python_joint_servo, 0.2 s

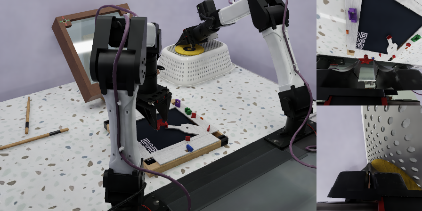R joints -6 125 95 -6 -8 86, 607 -317 114, 80 4 -60, -60 -1 -80, 0. L joints -44 91 72 -67 0 -60, 179 92 111, 4 -5 -100, 28 -96 5, 40. Camera -515 570 654, 71 -49 -51, -57 -82 0
right.servo_j([-0.100, 2.185, 1.660, -0.109, -0.133, 1.496])
right.gripper.move(0.000)
left.servo_j([-0.774, 1.596, 1.255, -1.164, 0.000, -1.044])
left.gripper.move(0.040)

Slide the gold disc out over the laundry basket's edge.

right.servo_j([-0.111, 2.123, 1.596, -0.159, -0.133, 1.478])
left.servo_j([-0.769, 1.596, 1.220, -1.166, 0.006, -1.037])
left.gripper.move(0.000)
